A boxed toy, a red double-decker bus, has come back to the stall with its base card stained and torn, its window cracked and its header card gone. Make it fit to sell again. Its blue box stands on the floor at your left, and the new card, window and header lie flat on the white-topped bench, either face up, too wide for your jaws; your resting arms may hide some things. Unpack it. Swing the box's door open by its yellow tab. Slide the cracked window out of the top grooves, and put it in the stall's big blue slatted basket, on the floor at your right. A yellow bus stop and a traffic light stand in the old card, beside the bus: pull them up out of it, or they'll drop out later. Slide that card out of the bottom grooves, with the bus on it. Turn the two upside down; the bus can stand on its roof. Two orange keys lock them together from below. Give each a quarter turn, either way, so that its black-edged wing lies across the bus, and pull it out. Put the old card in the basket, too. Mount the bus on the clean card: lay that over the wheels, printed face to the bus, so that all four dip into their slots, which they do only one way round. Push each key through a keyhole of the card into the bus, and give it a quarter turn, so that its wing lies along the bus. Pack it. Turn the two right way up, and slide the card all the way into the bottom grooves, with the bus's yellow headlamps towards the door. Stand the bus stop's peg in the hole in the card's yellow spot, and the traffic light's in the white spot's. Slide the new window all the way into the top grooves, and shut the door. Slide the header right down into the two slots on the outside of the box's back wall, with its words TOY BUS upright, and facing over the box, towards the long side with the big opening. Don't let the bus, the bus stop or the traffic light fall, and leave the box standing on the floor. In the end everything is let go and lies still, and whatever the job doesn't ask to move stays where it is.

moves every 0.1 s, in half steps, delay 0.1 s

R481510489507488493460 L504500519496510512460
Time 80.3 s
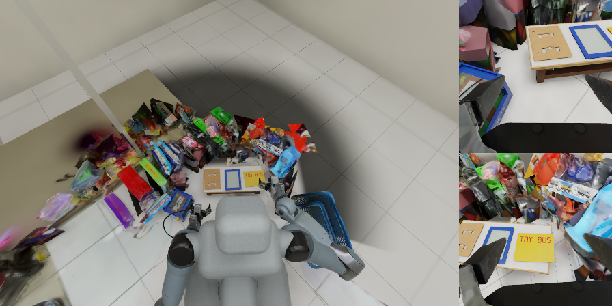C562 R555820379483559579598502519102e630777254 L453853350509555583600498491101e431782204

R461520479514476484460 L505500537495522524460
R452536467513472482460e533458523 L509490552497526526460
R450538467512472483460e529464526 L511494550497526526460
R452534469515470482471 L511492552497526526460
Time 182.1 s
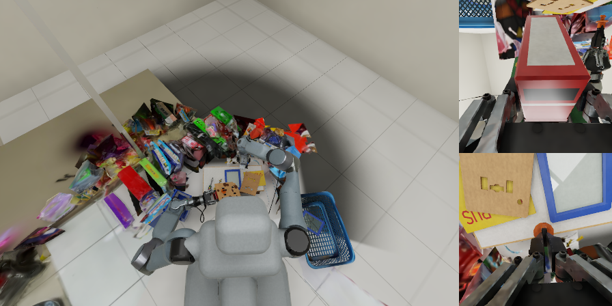C562 R520866415499600499401499513006e564733361 L489844358595509530470499595050e399795258

R501520504500502498494
R501516504
R504514503e504526497
R506514503e508526497
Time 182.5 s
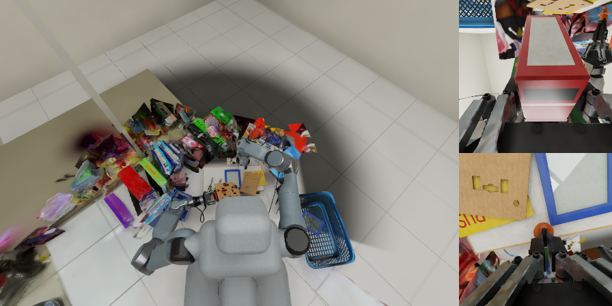C562 R520870415500600500401500513006e563738360 L489844358595509530470499595050e399795258

R502516500
R502512502
R502506502
hold
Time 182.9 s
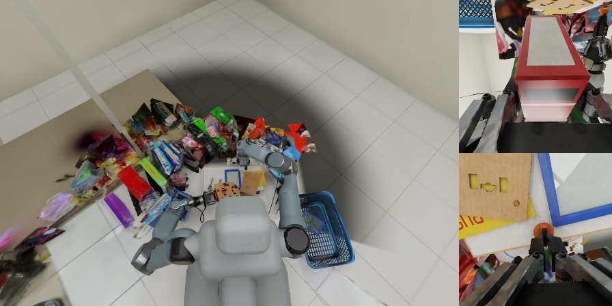C562 R520873415499600499401499514006e564741360 L489844358595509530470499595050e399795258

R504500503
R504500503
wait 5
R502504500
R502508502
R500512500
R500512500
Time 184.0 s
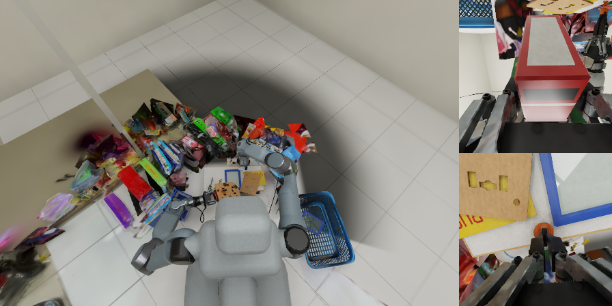C562 R521874416499600499401499514006e563742360 L489844358595509530470499595050e399795258

R500512500
R500512500
R500500500
R500500500
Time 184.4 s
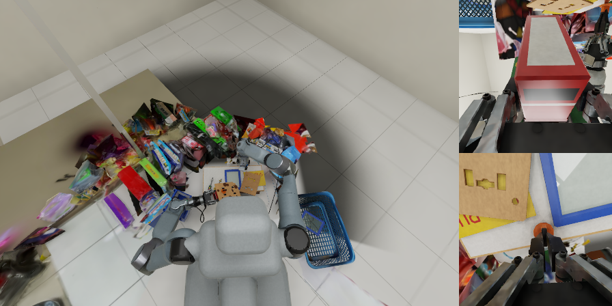C562 R520875416499600499401499514006e563743360 L489844358595509530470499595050e399795258

R500500498
hold
R500500500500500500515
R500500500500500500515
R500500498500500500512
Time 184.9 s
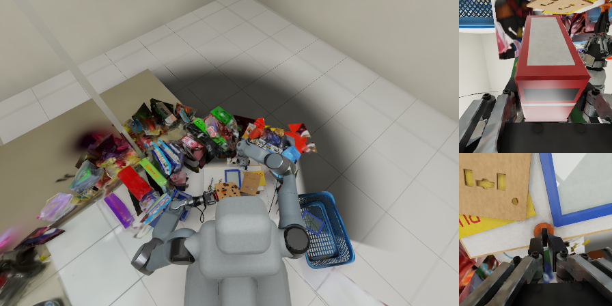C562 R520875416499600499401499514017e563743360 L489844358595509530470499595050e399795258

hold
hold
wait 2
R500454500
R498408498
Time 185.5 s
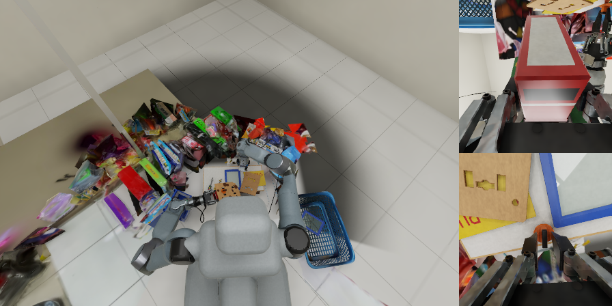C562 R521873415500600499401500514020e565739360 L489844358595509530470499595050e399795258

R484388486499512508500
R469398461494524513500
R465408445492526513500
R461406442492526515500
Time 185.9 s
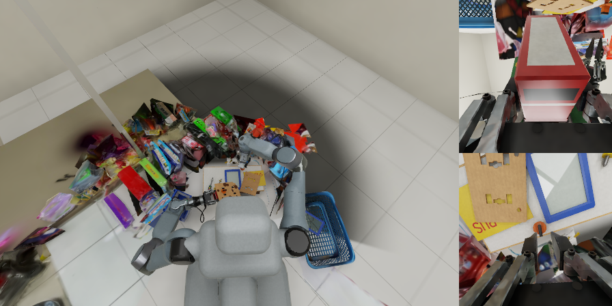C562 R517852410493600497405494530020e575726359 L489844358595509530470499595050e399795258

R462410438492528515500e565452483
R464414437490528515500
R459422428488528517500
R461428430490528515500
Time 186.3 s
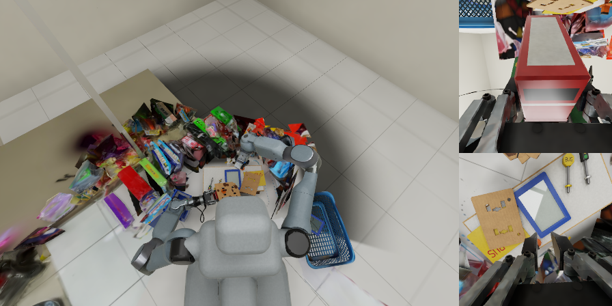C562 R510835397481598493415487551020e587717356 L489844358595509530470499595050e399795258

R464438426488528513500
R462444422486528514500
R467456427488526513500
R471464431488522511500e531484482
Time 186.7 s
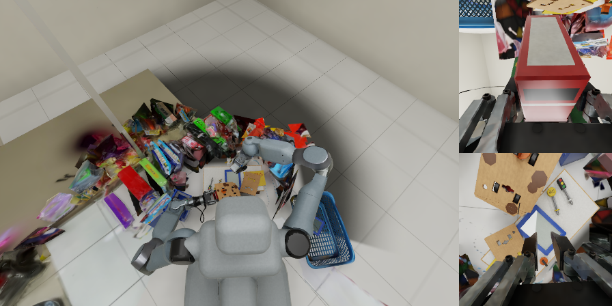C562 R504824383470595490430485570020e596712351 L489844358595509530470499595050e399795258

R475474444489516509500e520486487
R481480449491516507500
R481486447489518509500
R479486447489514509500
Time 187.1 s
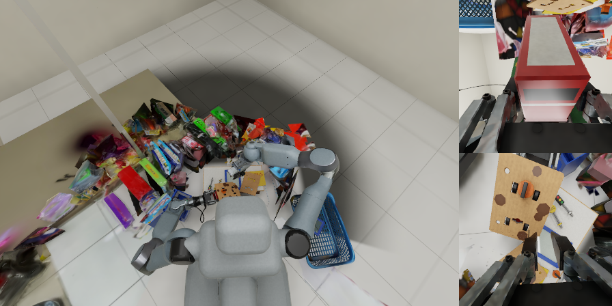C562 R499819372462592487442487580020e601711349 L489844358595509530470499595050e399795258

R486492466493510505500
R486498472496506503500
R485502474496506503500
R486504472496506503500
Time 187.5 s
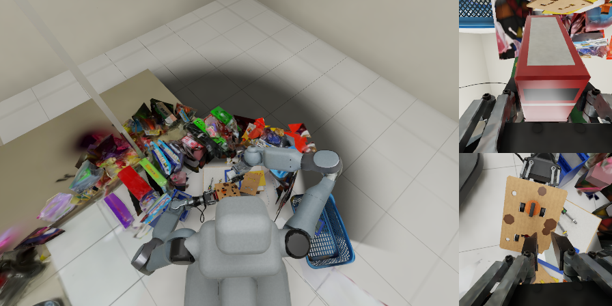C562 R497819366459590486447489584020e604712347 L489844358595509530470499595050e399795258

R489502478496506503500
R491502481496504501500
R492502485498504502500
R490502485497504504500
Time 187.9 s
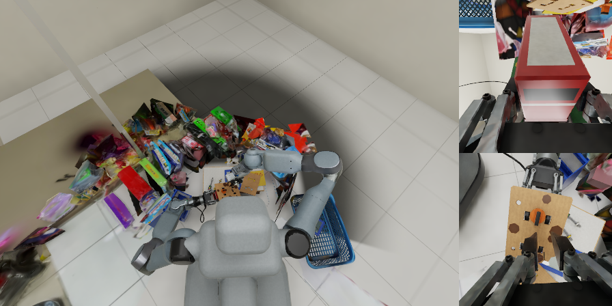C562 R495819363457589486451490587020e605714347 L489844358595509530470499595050e399795258

R490502483496504503500
R494500487
R495500493e496494501
hold
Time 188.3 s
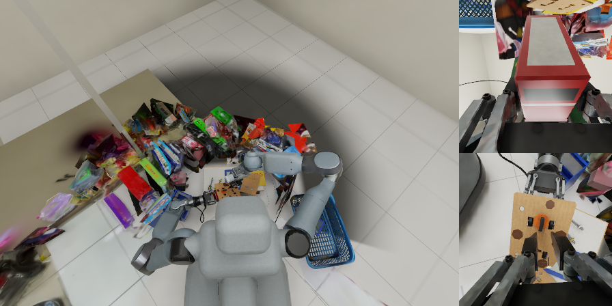C562 R494819361456588485453491588020e605715347 L489844358595509530470499595050e399795258

hold
hold
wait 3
R496510497494510497500
R491520495490518497500
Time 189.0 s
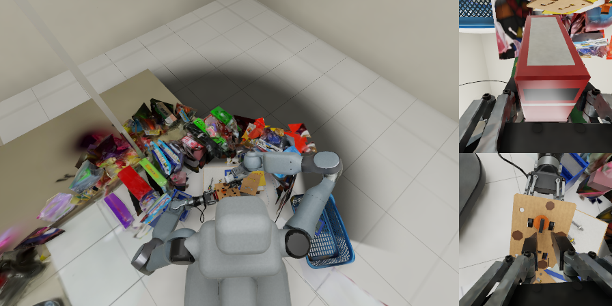C562 R493820360456588485455493589020e604715348 L489844358595509530470499595050e399795258

R489526494488520496500
R487526494488522496500
R486524496492516497500e480502511
R489520494494508499500e476492511
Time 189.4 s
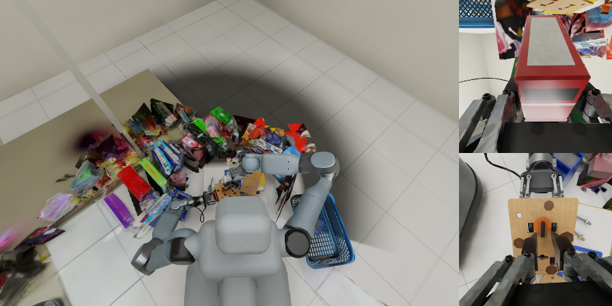C562 R490825359455588484468501595020e602718349 L489844358595509530470499595050e399795258

R496518499496506497500
R500514502
R496512497
R496514497e483488508
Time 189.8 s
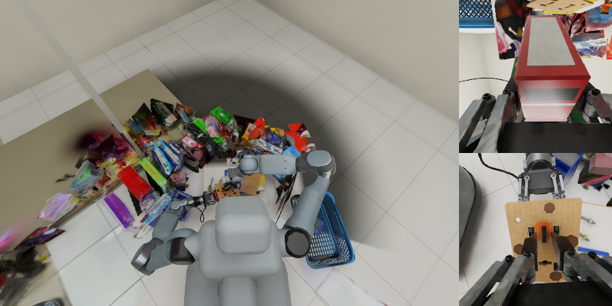C562 R489828359456588484471502596020e599717351 L489844358595509530470499595050e399795258

R494516497e479486509
R498516502
R500508502
hold
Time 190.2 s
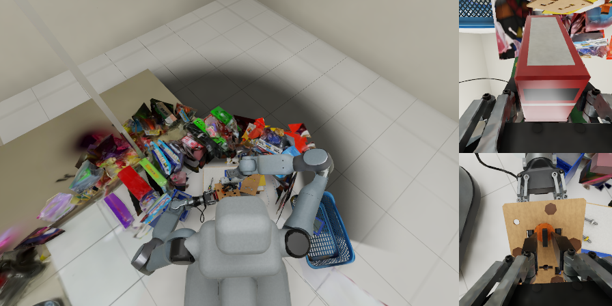C562 R488830358456588484471503596020e597716352 L489844358595509530470499595050e399795258

R500502500500500500480
R500502500500500500480
R500502500500500500489
R502502500500500500495
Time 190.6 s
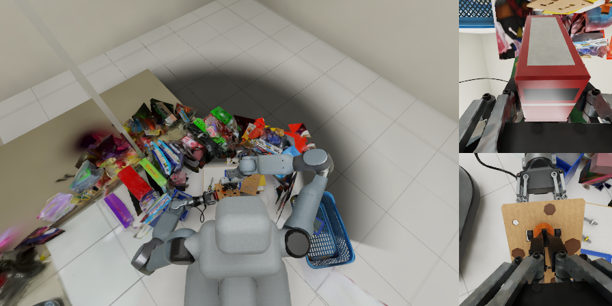C562 R488830358456588484471502596006e596716352 L489844358595509530470499595050e399795258

R502502500500500500495
R500502500500500500495
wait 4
R502500500519460507495
R502500498539420513495
R502500498545410514495
R504500501544408516495
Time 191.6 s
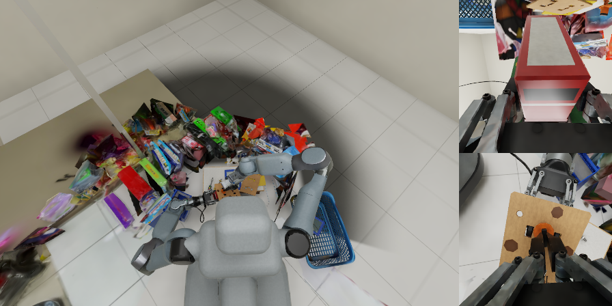C562 R488830358456588484431478569006e593712353 L489844358595509530470500595050e399795258

R504498499544408516495
R502500500544410516495e476468501
R502498498545410514495e478472501
R502498498545410514495
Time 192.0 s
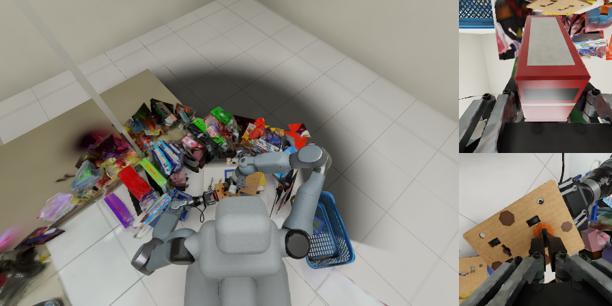C562 R488830358456589484410456498006e590707353 L489844358595509530470500595050e399795258

R500498498523450509495
R500498498504490503495
hold
hold
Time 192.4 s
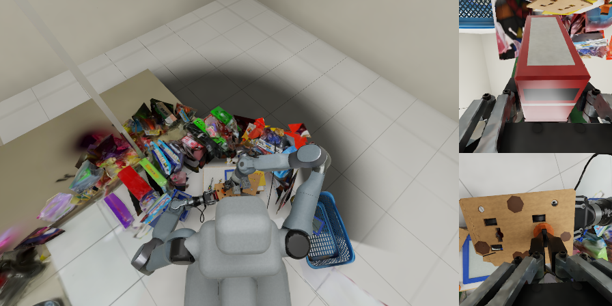C562 R488830358457589483415454474006e590705352 L489844358595509530470499595050e399795258

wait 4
R508486503
R513472506
R526448516
R535432525501502496494
R530458550501508490494e494452483
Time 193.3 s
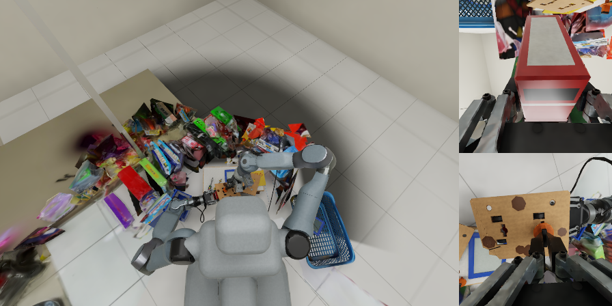C562 R494821360457589483415454475006e591701350 L489844358595509530470499595050e399795258

R519492567502512484494
R522510574502514482494
R518516575502514482494
R518524573502516482494
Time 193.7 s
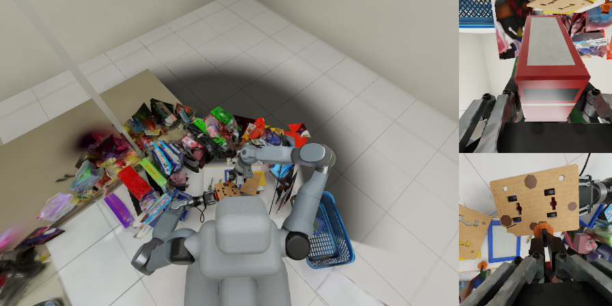C562 R498821373467593487408465483006e586696350 L489844358595509530470499595050e399795258

R517528569502514482494
R519536565502514484494
R516544561502514484494
R519548557502516484494e475548523
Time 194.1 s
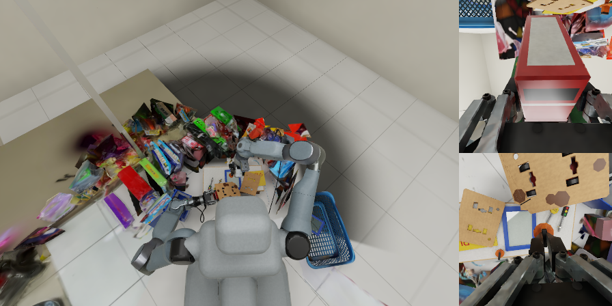C562 R501828386477597491403476493006e578700354 L489844358595509530470499595050e399795258

R515550552502514484494e483558522
R510554546502514488494
R506556543504512488494
R513560540504512486494
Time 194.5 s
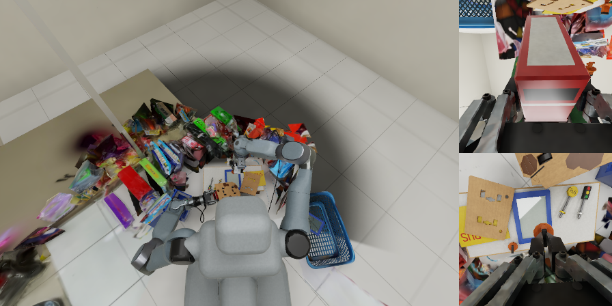C562 R504839395487599495401487501006e573710358 L489844358595509530470499595050e399795258

R515562536502512488494e482568514
R516564534502512488494e490576513
R508566531503514490494
R504566527503510492494
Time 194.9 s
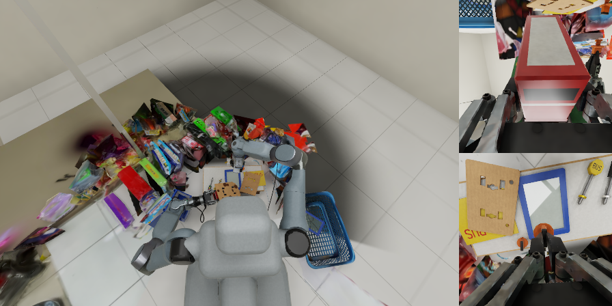C562 R508852402495600498401495510007e568721360 L489844358595509530470499595050e399795258

R507560523501508492494
R510540515501506494494e496552501
R503534508e506548499
R496534503
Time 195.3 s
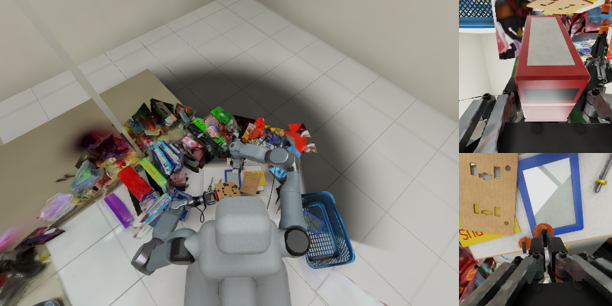C562 R509861406499600499401499513007e564731361 L489844358595509530470499595050e399795258

R496534499
R496526499500502500494
R500522500
R500518502
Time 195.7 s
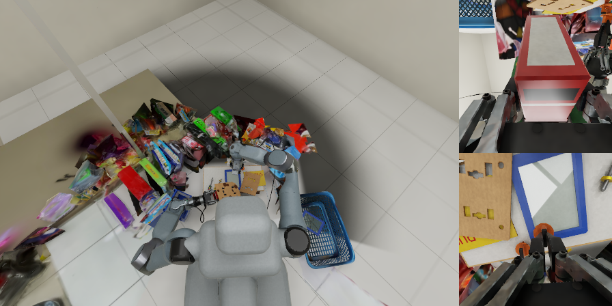C562 R509867406499600499401499514007e564736361 L489844358595509530470499595050e399795258

R500516502e502526498
R500516500e503526496
R498516498
R500514502
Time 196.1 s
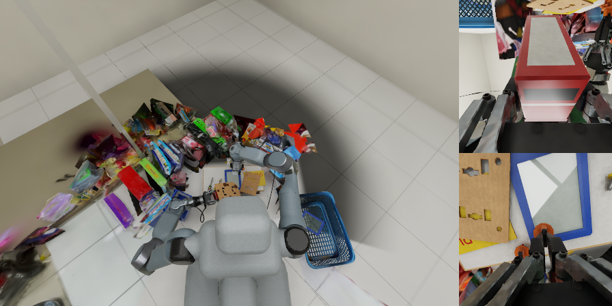C562 R509870406499600499401499514007e564739360 L489844358595509530470499595050e399795258

R498508502
R496502499
hold
hold
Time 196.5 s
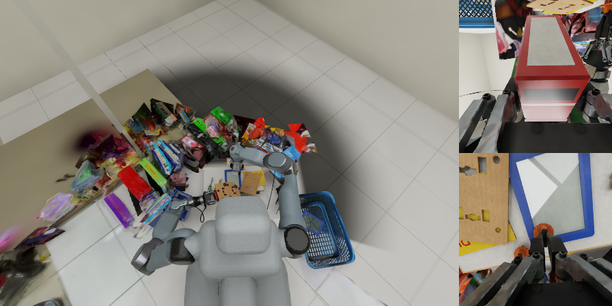C562 R509871406499600499401499514007e564741360 L489844358595509530470499595050e399795258

R498506500
R498510500
R498514500
R500514500500500498494
R500512500
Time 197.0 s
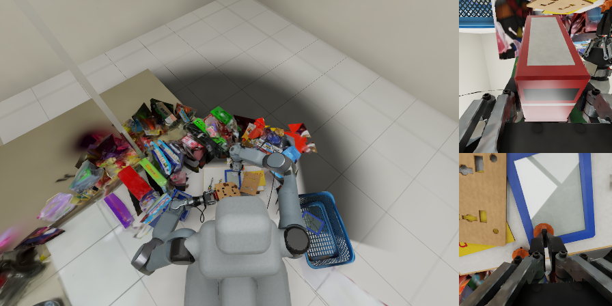C562 R509873406499600499401499514007e563742360 L489844358595509530470499595050e399795258

R500512500
R502508500
R500500500
hold
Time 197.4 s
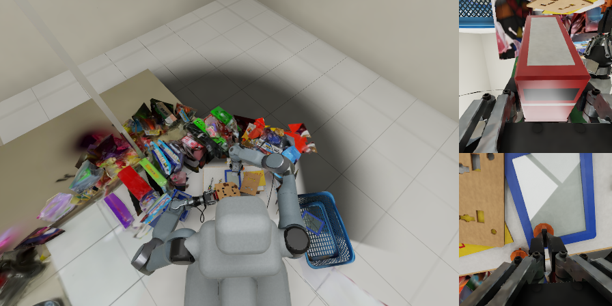C562 R509874406500600499401500514007e562743360 L489844358595509530470499595050e399795258

R500498500
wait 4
R500500500500500500515
R498500500500500500515
R498500500500500500512
hold
hold
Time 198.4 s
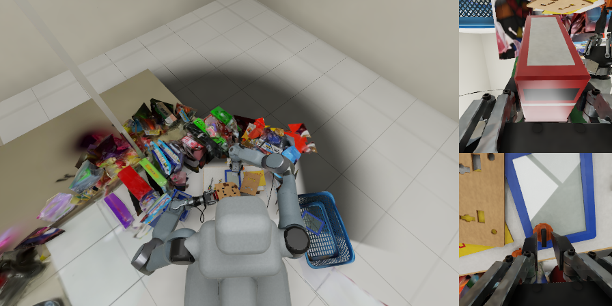C562 R508874406500600499401500514020e562741360 L489844358595509530470499595050e399795258

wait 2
R500456498
R500412498
R494390487499492510540
R488394468498484516540
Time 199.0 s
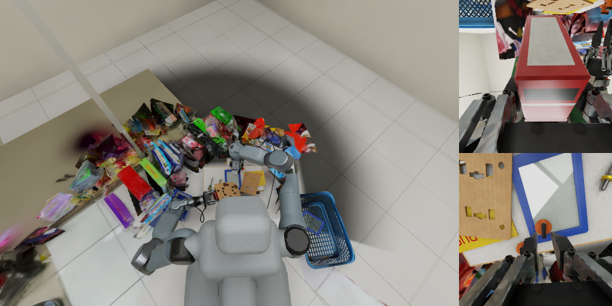C562 R508860405498600499401498513032e568733360 L489844358595509530470499595050e399795258

R491402450496482518535
R485402446495480520516
R488406438495480522506
R487410432495480522500
